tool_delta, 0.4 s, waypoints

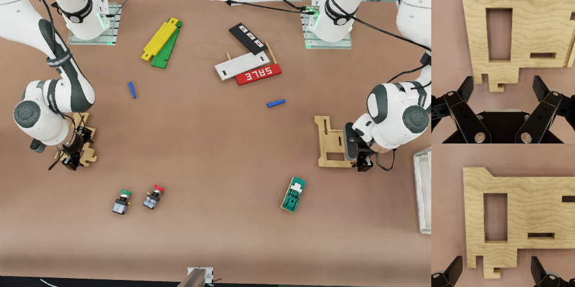R -482 1012 319, -1 100 0, 25 0 97, 89. L 503 1013 316, 0 100 2, 3 -2 100, 89. Camera 1033, 0 94 34, 100 0 0

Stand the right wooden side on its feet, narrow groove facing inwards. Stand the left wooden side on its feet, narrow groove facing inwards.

R494493513500499499500 L500494513502500501500
